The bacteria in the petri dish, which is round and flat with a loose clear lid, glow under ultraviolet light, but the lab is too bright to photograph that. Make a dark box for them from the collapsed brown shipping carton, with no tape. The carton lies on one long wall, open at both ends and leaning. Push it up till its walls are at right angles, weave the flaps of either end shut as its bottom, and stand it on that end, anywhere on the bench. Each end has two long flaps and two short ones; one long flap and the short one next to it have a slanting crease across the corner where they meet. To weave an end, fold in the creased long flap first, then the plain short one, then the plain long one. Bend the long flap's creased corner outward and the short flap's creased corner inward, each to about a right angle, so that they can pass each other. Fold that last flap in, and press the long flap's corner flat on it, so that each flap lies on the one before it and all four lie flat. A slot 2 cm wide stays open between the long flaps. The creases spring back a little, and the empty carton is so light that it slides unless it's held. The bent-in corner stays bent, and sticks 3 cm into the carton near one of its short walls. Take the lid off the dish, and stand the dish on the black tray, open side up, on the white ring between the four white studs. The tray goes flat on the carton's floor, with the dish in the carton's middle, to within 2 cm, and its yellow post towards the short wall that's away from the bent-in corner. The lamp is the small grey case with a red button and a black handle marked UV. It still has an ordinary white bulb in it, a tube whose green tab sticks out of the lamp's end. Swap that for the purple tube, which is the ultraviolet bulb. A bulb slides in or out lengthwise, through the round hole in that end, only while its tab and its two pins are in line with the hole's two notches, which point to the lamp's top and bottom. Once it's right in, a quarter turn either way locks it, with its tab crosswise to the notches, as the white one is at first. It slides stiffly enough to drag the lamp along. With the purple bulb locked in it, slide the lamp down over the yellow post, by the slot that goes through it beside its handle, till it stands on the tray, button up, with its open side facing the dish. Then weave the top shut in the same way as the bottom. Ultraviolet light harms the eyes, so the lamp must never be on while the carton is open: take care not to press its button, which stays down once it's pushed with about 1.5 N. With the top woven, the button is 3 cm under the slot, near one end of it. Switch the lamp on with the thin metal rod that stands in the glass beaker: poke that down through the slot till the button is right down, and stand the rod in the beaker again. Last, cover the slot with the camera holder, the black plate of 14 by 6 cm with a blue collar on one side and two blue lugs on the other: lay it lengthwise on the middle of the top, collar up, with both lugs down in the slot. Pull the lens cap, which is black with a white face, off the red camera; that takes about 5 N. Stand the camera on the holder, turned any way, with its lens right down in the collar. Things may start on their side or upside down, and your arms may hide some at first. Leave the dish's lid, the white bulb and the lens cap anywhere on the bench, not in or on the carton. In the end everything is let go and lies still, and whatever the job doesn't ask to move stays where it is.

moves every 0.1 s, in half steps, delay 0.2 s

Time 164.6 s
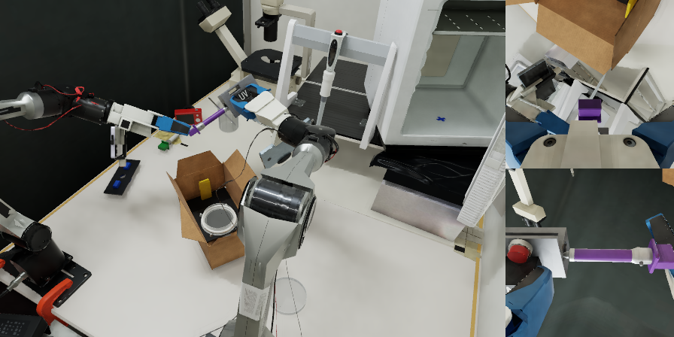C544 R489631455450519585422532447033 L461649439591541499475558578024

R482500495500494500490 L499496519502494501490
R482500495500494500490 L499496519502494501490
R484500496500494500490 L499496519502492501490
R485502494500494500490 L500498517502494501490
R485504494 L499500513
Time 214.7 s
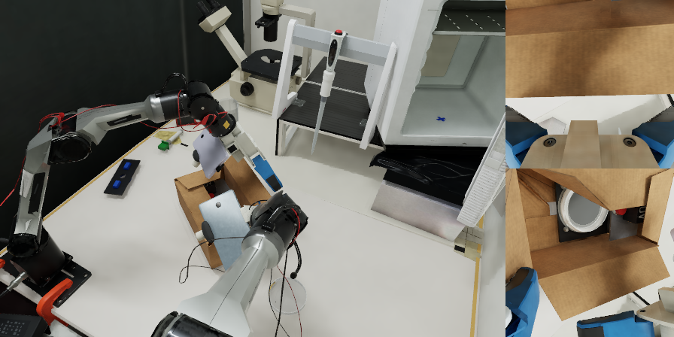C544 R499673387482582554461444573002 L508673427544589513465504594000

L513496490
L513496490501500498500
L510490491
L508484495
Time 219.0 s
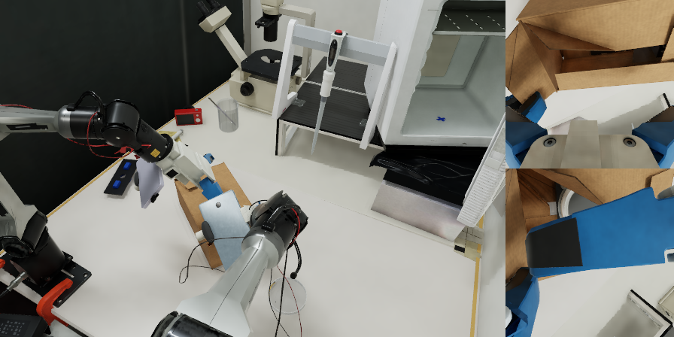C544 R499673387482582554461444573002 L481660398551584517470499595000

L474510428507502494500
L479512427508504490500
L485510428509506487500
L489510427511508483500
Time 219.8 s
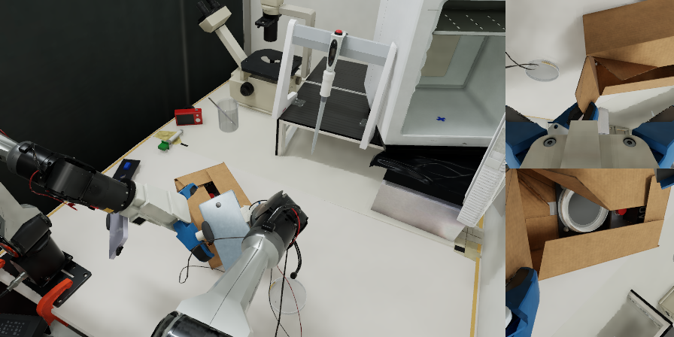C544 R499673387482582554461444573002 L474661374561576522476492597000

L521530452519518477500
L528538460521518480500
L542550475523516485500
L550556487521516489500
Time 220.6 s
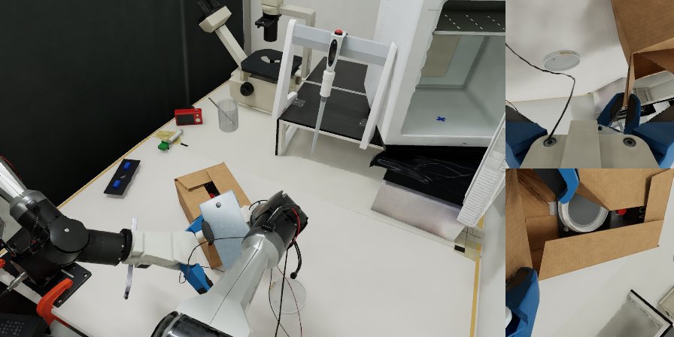C544 R499673387482582554461444573002 L483670362580556522489477597000

L494502545506502507500
L484490552506506511500
L484488547509508514500
L486496542509508516500
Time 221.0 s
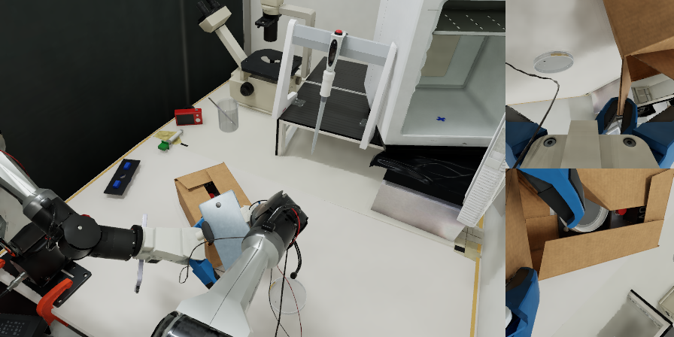C544 R499673387482582554461444573002 L485671367580556522491475596000

L490504537507508516500
L495504536506508513500
L501508537506508513500
L506512541506508513500
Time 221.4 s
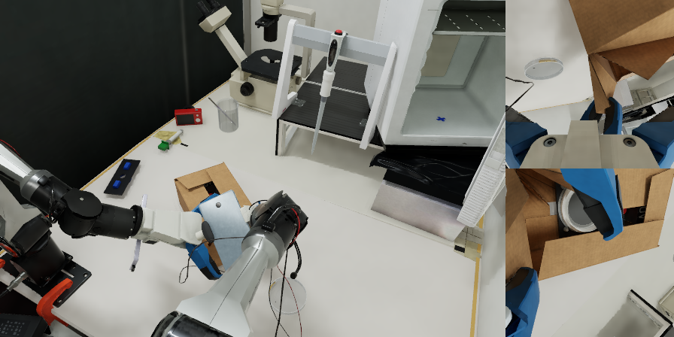C544 R499673387482582554461444573002 L483669373577561521497471596000

L505510532505504510500
L502508518
L497492480
L492476450
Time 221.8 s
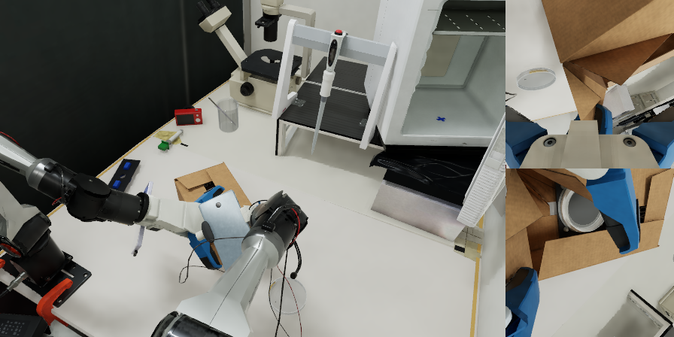C544 R499673387482582554461444573002 L483670379574564520503467594000

L491480456
L462494483500498506500
L438504506502498511500
L427508512503498514500
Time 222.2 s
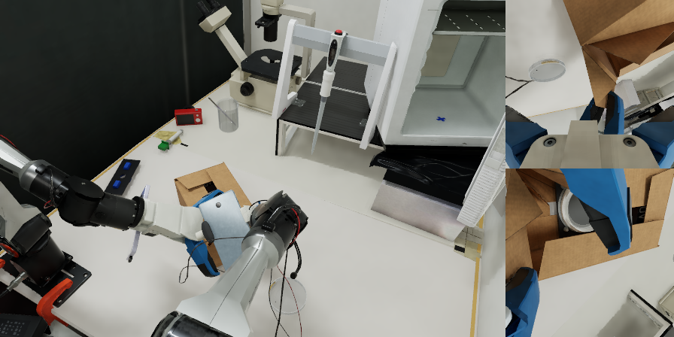C544 R499673387482582554461444573002 L482666372574564519504468595000

L433516513503498514500
L443518510503498514500
L450518508504500512500
L457516505504500512500
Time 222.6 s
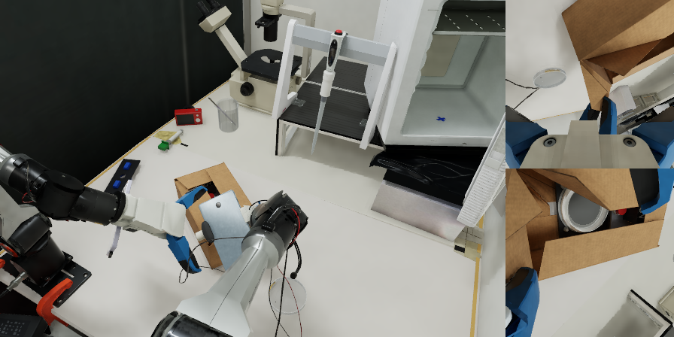C544 R499673387482582554461444573002 L473665373571567520504468595000

L464516505504500512500
L470516506503500510500
L474514507503500510500
L474514505502500507500
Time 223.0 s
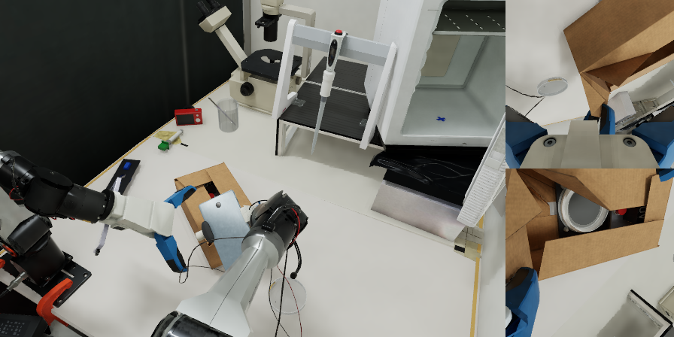C544 R499673387482582554461444573002 L467665374569570521505467594000

L474516505503500510500
L475516503503500510500
L481516504502500507500
L489514502
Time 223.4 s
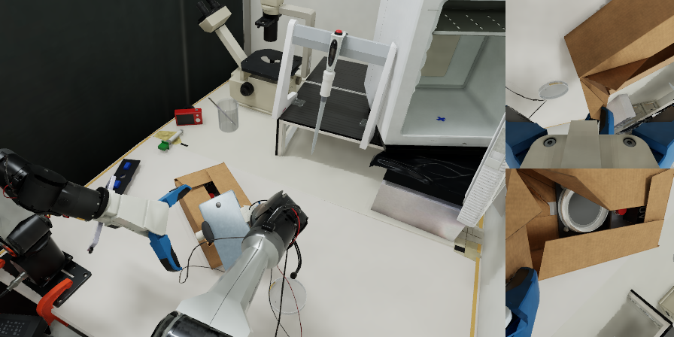C544 R499673387482582554461444573002 L464665374567571521506467594000

L493512502
L493514502
L495512502
L495512502
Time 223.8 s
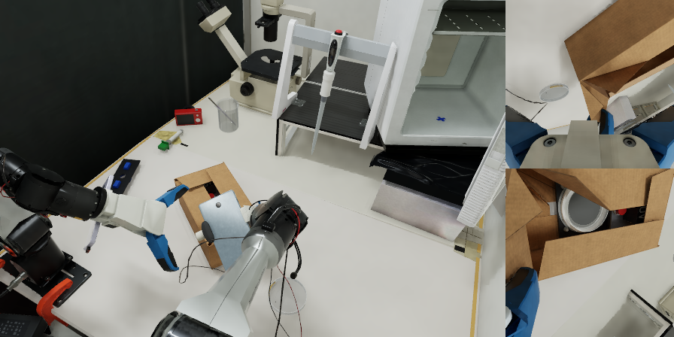C544 R499673387482582554461444573002 L462665375567572521507467594000

L496510500
L497508501
L497506501
L499504502
L499504502
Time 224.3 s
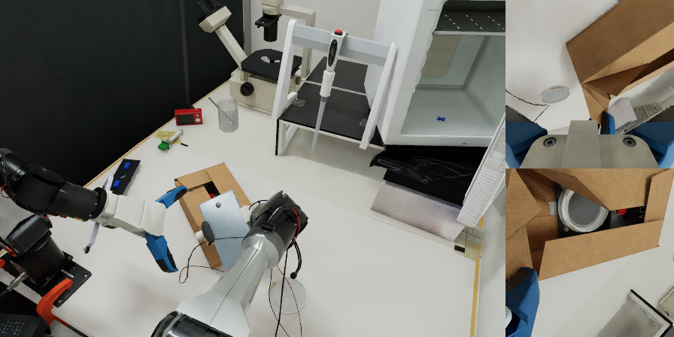C544 R499673387482582554461444573002 L462666375566572521507467594000

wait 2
R495488509500500500540
R489474517500500500540
R483464532500500500531
R482462542500502500512
R480476546
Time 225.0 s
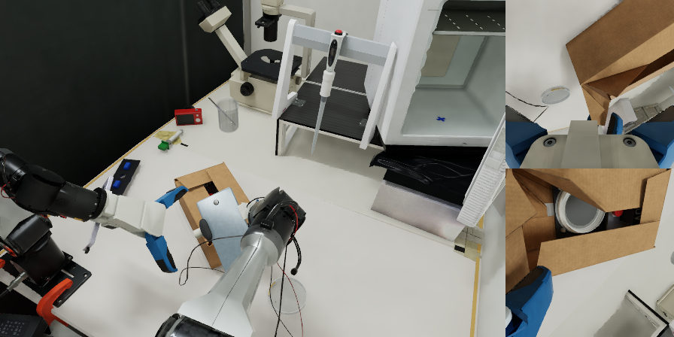C544 R498671388482582554461444573037 L462666375566572521507467594000

R482486547
R483496549
R484504552
R486512548 L503518525
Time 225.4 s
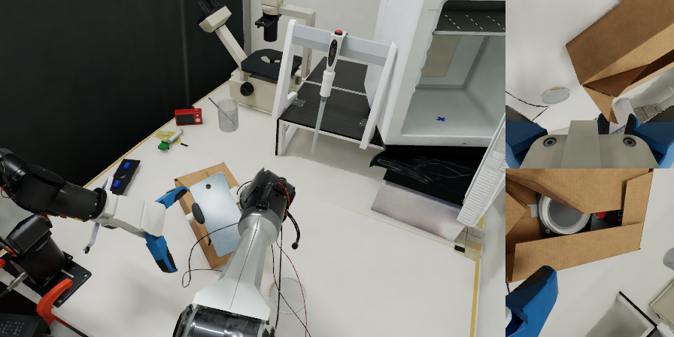C544 R494668394483583553460445573044 L462666375566572521507467594000

R489516545 L505534549501502503500
R493514536 L508534550
R494518532 L518530548498506499500
R495526530 L524526550495508496500
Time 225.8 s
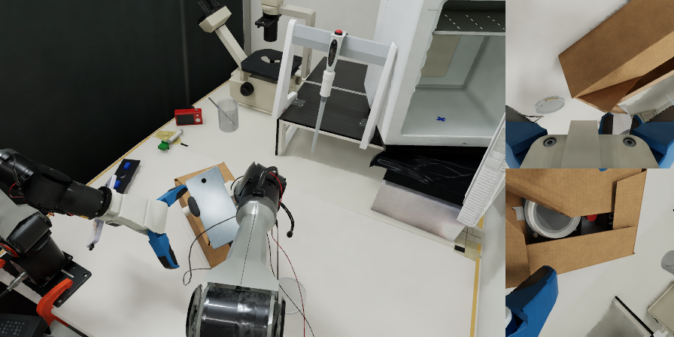C544 R492671399483583553460445574044 L461671381563574523507465593000

R498524523 L540512530496506494500
R497520514 L553500508498506495500
R496514505 L562486494497502490500
R497512503 L569472494496498483500
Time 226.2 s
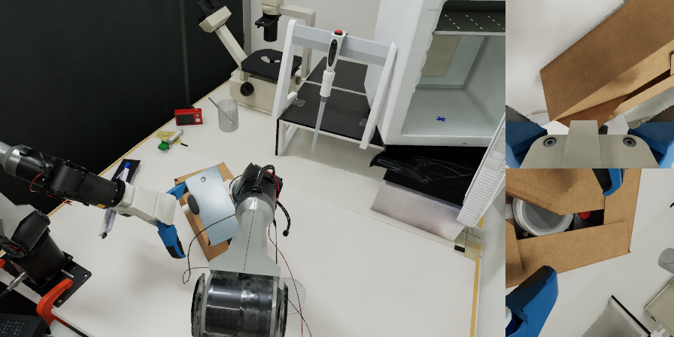C544 R491673403484582555461444573044 L464677390562575522509466594000

R496514500 L566470495497496480500
R496514500 L562474496497494480500
R496512499 L547476495496496483500
R497510497 L544478491496498483500
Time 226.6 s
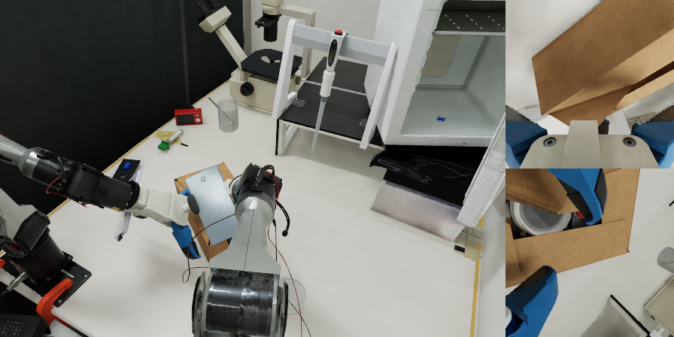C544 R491673404484582555461443573044 L472677390564573523506466594000

R497510497 L541480488498500484500
R498510495 L539482487498498484500
R498508495 L534484485496500488500
R500506496 L530490484496500488500
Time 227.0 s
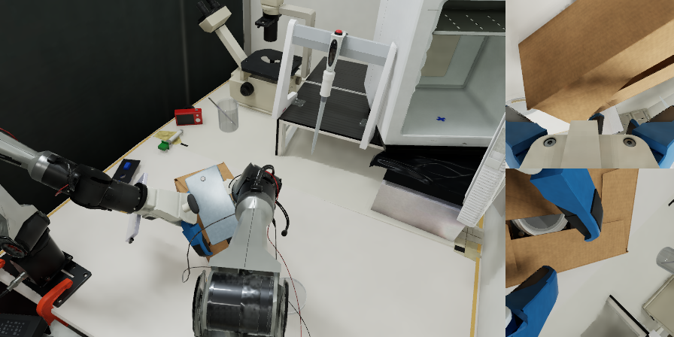C544 R491673404484582555461443573044 L476677392567569526500466594000

R498506495 L528494483496502488500
R500506496 L525498484496500488500
R500506496 L521502485497500490500
R500504496 L514502486498502493500
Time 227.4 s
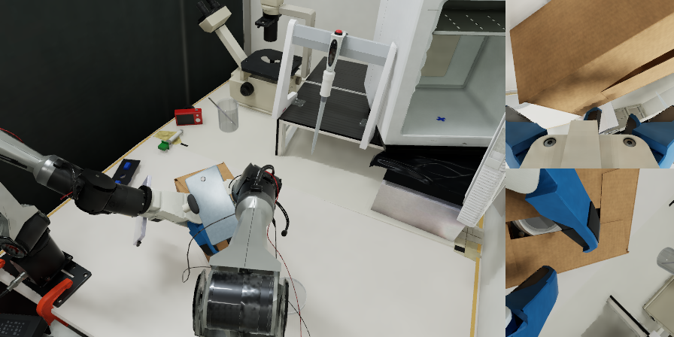C544 R491673404484582555461443573044 L480676392570566527495466594000

R499504497 L509500487498504495500
R500504496 L505500487
R500504496 L505498487
R499504497 L505498487
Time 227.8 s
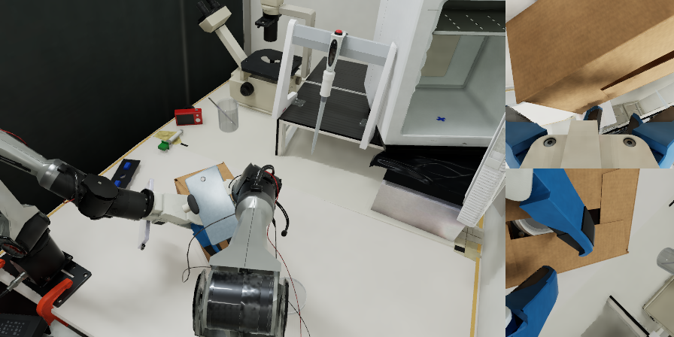C544 R491673404484582555461443573044 L482677391572564528494466594000

R499504497 L504498489
R499504497 L504498491
R499504497 L502498494
R499504497
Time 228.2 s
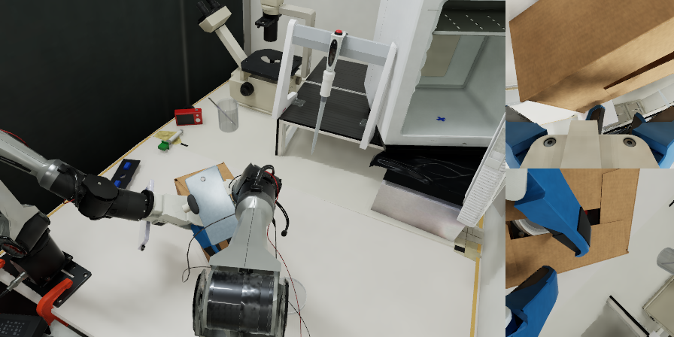C544 R491673404484582555461443573044 L482677390573563526495467594000

R499504497
R499504497
R499504497
R499504497
R499504497
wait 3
R499502497 L488472493
L476446489
R499504497 L475438488
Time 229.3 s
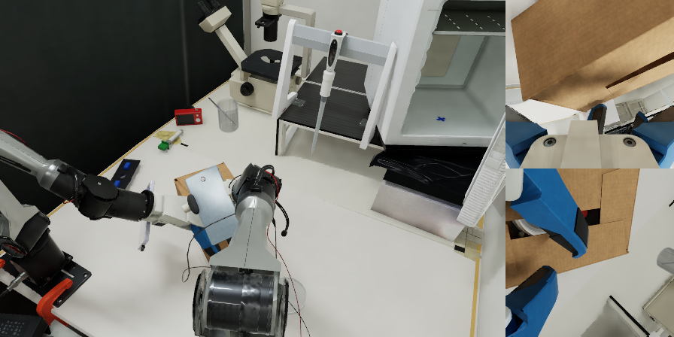C544 R491673404484582555461443573044 L482677390573563525495467594000

R501484496500498500500 L456444509500496496500
R503464497 L438454523498496493500
R503450497503498499500 L426462531497496490500
R523452490511496494500 L433474551499490497500
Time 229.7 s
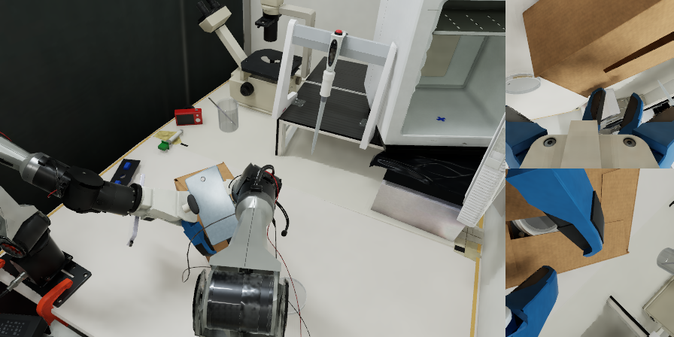C544 R491673404483582554461444573044 L477669388574562524496468595000

R547454488520494486500 L443480570499484502500
R563456488529490481500 L449484583498482506500
R561460485531486480460 L454488587496480509500
R562464483532486478460 L460490587496480511500
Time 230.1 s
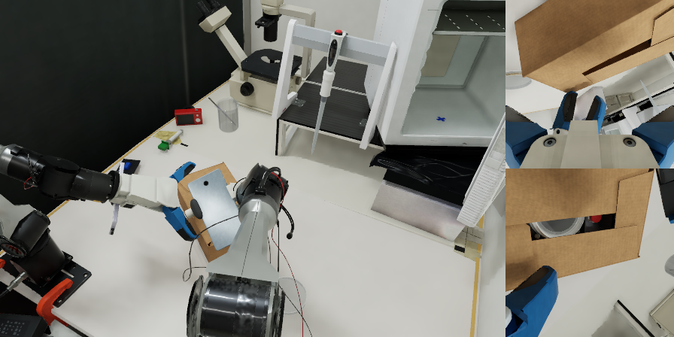C544 R493673399482584552458446573044 L467664395575561527491469595000

R564464484532486478471 L467486586494480510500
R547456501529490481490 L478484558495486507500
R547456501529490481500 L480484557493488506538
R553458497529492479500 L480484567492486505538
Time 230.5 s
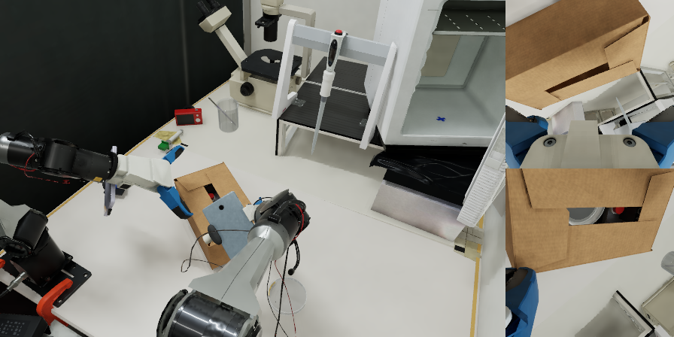C544 R501675392483580558449443564000 L461663409567566533483470594000

R563462488531488475500 L477484581491482507526
R546460496526490478500 L485492556492488505506
R537472504522492481500 L487498557491490507500
R531488508519496484500 L487500566488490508500
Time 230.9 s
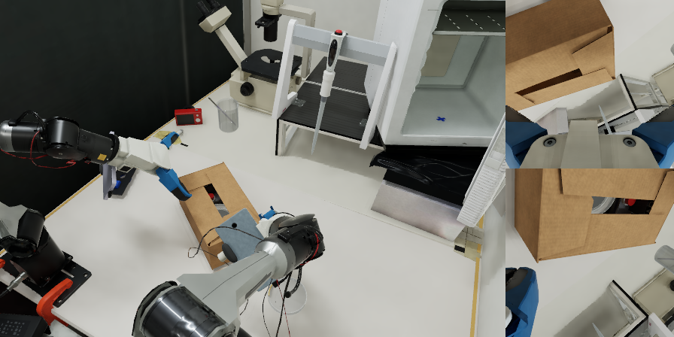C544 R508675389484575564443440556000 L458661420562570536475474593037

R534502507519498484500 L487498579486488508500
R531494510515498484500 L492498555490492505500
R529482513512500485500 L498502555488494504500
R528472515509502487500 L501504565486496503500
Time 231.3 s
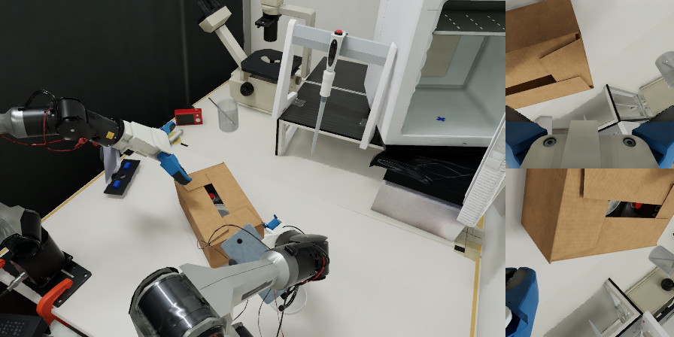C544 R509678387483572567439438550000 L456661431556574536470477593037

R527470515509504488500 L504506579484496502500
R527472515509504488500 L508506580485498501500
R527472515509504488500 L511506582484502496500
R525474512508504490500 L514504580485504494500
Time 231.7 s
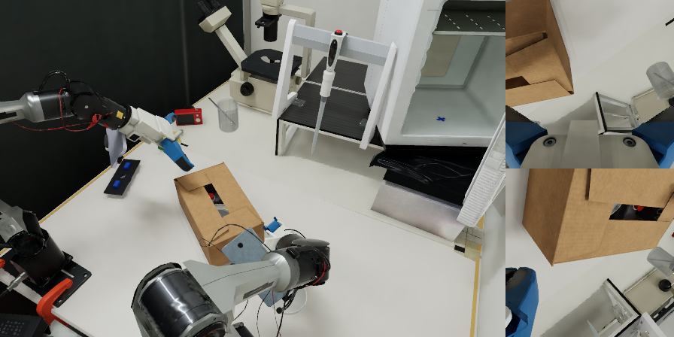C544 R509679387483571568438438549000 L455662443553578533467483593037

R520476510505502491500 L516500581489506489500
R514482508505502493500 L515494583491508486500
R507490503 L518490582493510484500
L518486582495510481500
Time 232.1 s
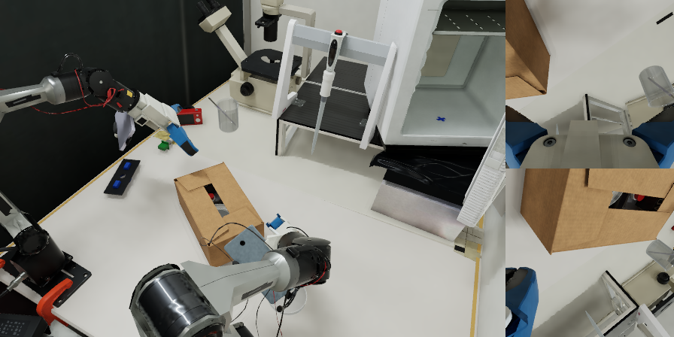C544 R512676388486570570437439548000 L457664458555579527467491594037

L516484581498512478500
L516484581500512477500
L515484583504514474500
L513486582506514472500
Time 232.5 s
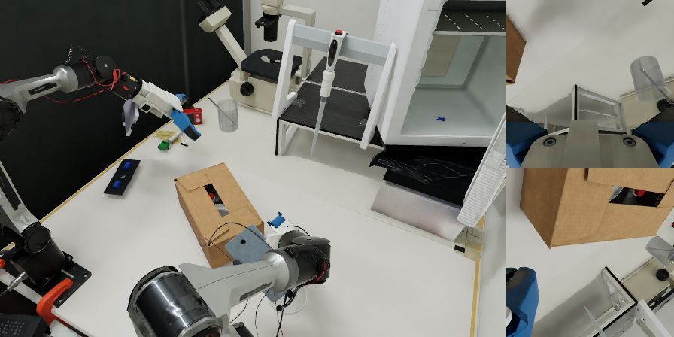C544 R513676389488569571436440548000 L458664472563574522471497596037

L511486582507514471500
L509490583510512469500
L506492579512512468500
L504494574512510470500
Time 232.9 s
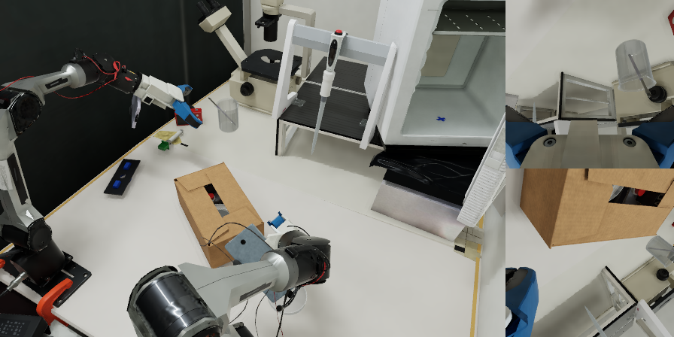C544 R513676389488569571436440548000 L459665487574565520476497597037

L504490551509508476500
L504488540510506480500
L503486536509506482500
L502486533509504482500
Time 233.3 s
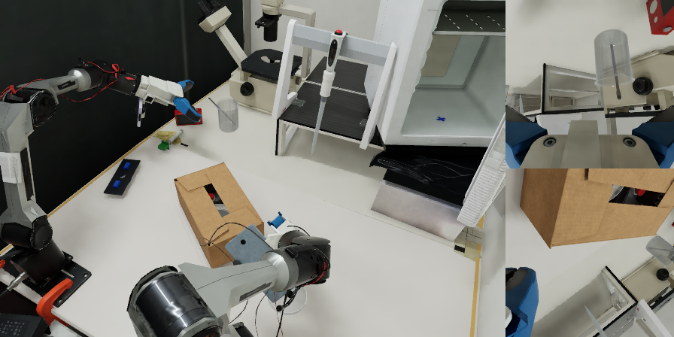C544 R513676389488569571436440548000 L459668499582554520479495598037

L499488530508504484500
L500486523508502486500
L501482520505502487500
L502482518505502487500
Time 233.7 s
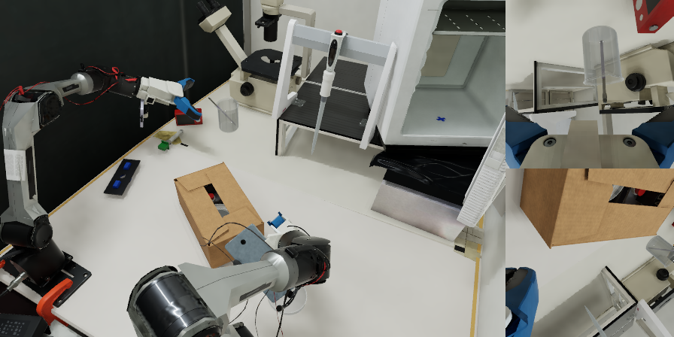C544 R513676389488569571436440548000 L459670504585548521480492598037

L502482518505504487500
L500484517504504489500
L499482513504502489500
L500480506504502491500
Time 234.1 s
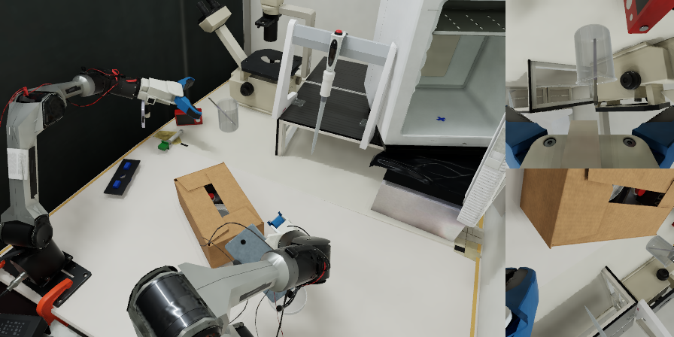C544 R513676389488569571436440548000 L459671508587545522480491598037

L501478503503502493500
L502480501503502493500
L502480501503502493500
L502480501500502494500
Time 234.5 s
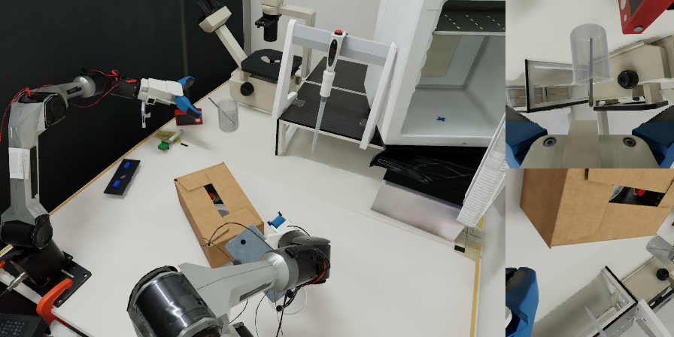C544 R513676389488569571436440548000 L459671509587543522480490598037

L500484500
L500490500
L500496500
hold
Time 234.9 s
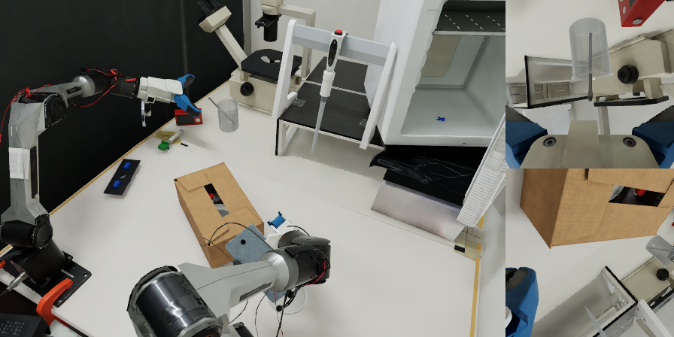C544 R513676389488569571436440548000 L459669509588541522481490598037

hold
hold
L518506505
L531514508
L538516508
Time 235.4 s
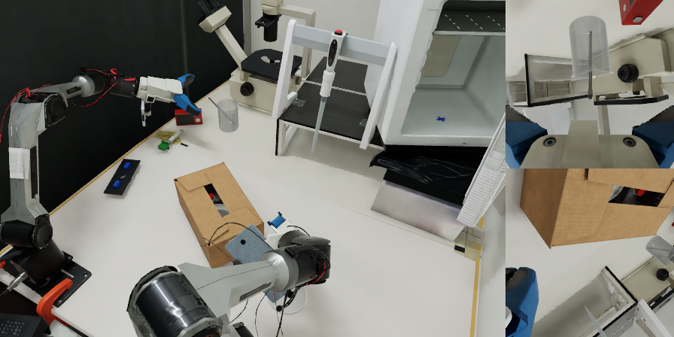C544 R513676389488569571436440548000 L459668509589541522481490598037

L532514506
L526510510
L523508513
L521508512
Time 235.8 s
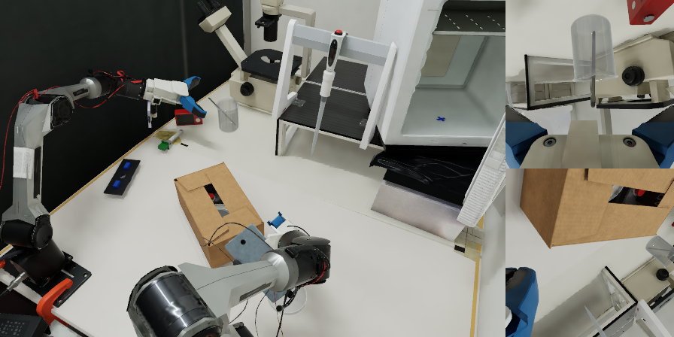C544 R513676389488569571436440548000 L463671509589541520482491598037

L522508510
L522508510502498501500
L522508510
L520508510
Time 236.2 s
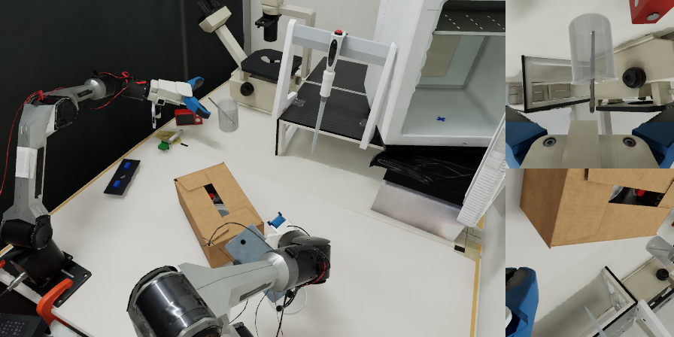C544 R513676389488569571436440548000 L466672510589541520482491598037

L514504508
L510502508502498501489
L506500507502498501489
L506500507502498501494
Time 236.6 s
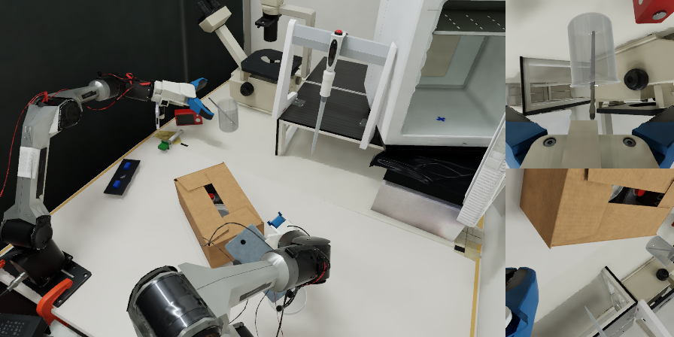C544 R513676389488569571436440548000 L468673511589541520483491598034

L505500504
L505500504
L503500503
L503500503500498500487
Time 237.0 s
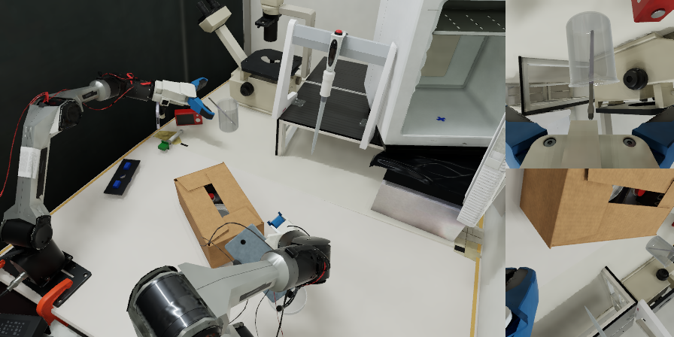C544 R513676389488569571436440548000 L469673511589540520482490598026

L501500503500498500487
L499500502500500500494
hold
hold
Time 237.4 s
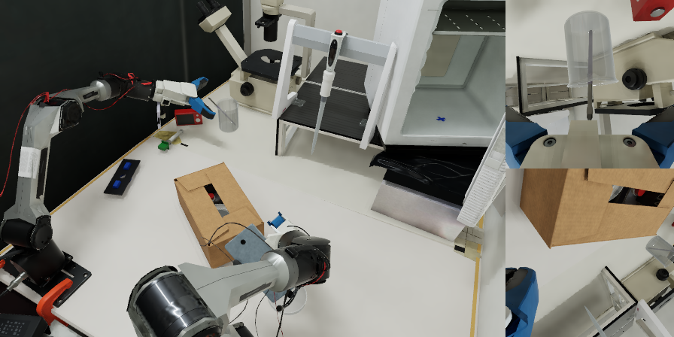C544 R513676389488569571436440548000 L469673512589541521482490598014

hold
L499500497500500500491
L499502497500500500491
hold
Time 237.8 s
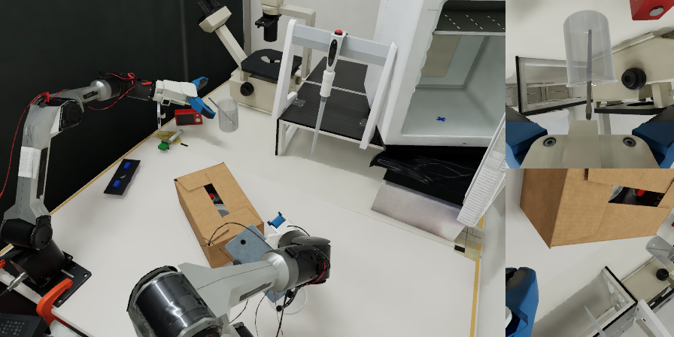C544 R513676389488569571436440548000 L469673512589540521481490598010

hold
hold
hold
L498500499500500500490
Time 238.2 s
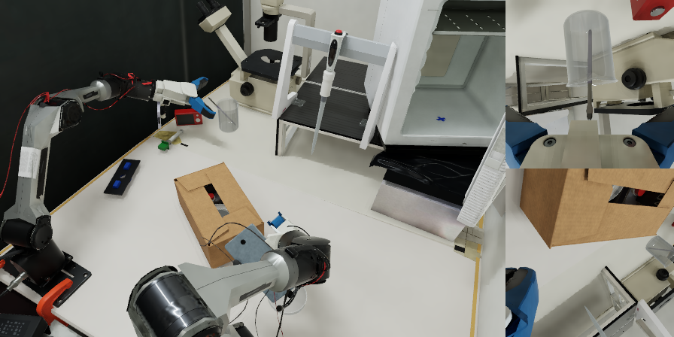C544 R513676389488569571436440548000 L469673512589540521481490598005

hold
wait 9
L491468496
L481436493
L474410490
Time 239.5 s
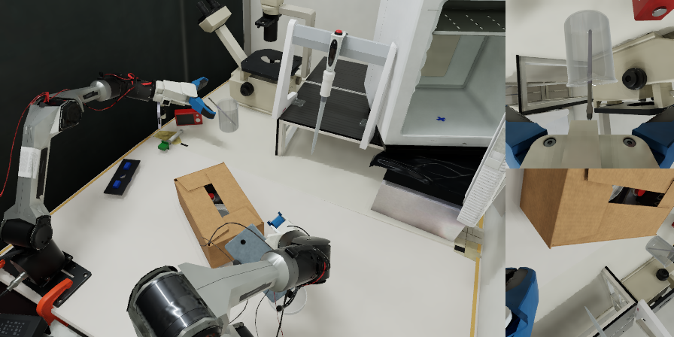C544 R513676389488569571436440548000 L469673512589540521481490598005

L471392487
L473388485
L473388485
L480390486
